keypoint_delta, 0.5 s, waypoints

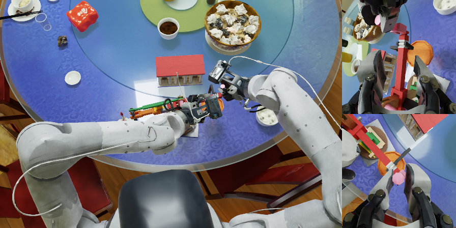R 173 860 428, -46 79 42, 56 -11 82, 16. L 121 868 378, 67 43 61, 35 55 -76, 45. Camera 1139, -1 93 36, 100 1 0

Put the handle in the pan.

R503509501508497513491501487 L500500500502502497499497504
